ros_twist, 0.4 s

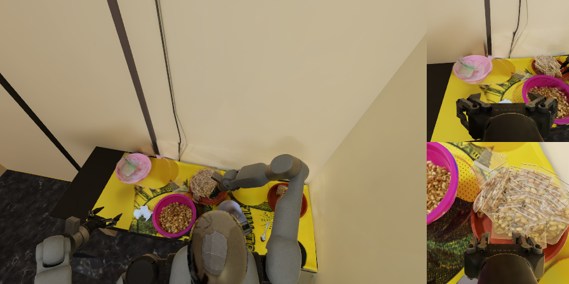R 478 -13 55, 17 33 -93, 86 -52 -2, 49. L 294 470 289, 74 -29 -60, -34 -94 3, 102. Camera -116 23 1304, 63 -4 -77, -3 -100 2

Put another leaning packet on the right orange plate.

right_twist: {linear: {x: 0.006, y: 0.014, z: -0.043}, angular: {x: 0.02, y: 0.02, z: 0.00}}
right_gripper: {position: 0.045}
left_twist: {linear: {x: 0.000, y: 0.000, z: 0.000}, angular: {x: 0.00, y: 0.00, z: 0.00}}
left_gripper: {position: 0.102}
